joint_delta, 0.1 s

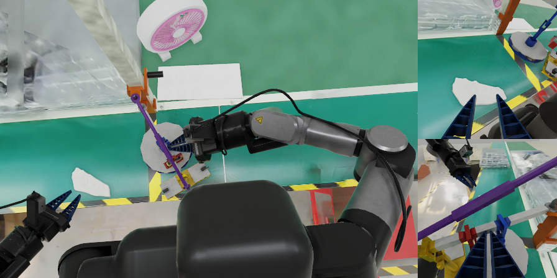R joints -52 -50 71 -102 57 -28 13, 279 91 183, -10 90 -43, 99 11 0, 5. L joints 44 56 5 -86 -28 -52 15, 170 403 91, 68 -51 -53, -42 -86 28, 31. Camera 129 3 1147, 17 -1 -99, -8 -100 0

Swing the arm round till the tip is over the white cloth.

R489506531475528555539499 L500500500500500500500501
